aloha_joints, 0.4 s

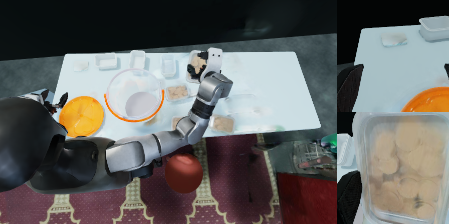R joints -28 -65 -36 17 13 78 62, 299 -379 212, 76 17 -63, -2 -96 -29, 72. L joints 3 11 26 -26 -5 31 -39, 295 211 111, 93 -25 -29, -25 -97 3, 82. Camera -17 -239 764, 27 -2 -96, -9 -100 0
[0.053, 0.190, 0.459, -0.454, -0.092, 0.547, -0.685, 1.00, -0.482, -1.129, -0.621, 0.299, 0.226, 1.368, 1.075, 0.88]

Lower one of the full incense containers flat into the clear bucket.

[0.053, 0.190, 0.459, -0.454, -0.092, 0.547, -0.685, 1.00, -0.551, -1.365, -0.345, 0.012, 0.389, 1.338, 1.380, 0.39]
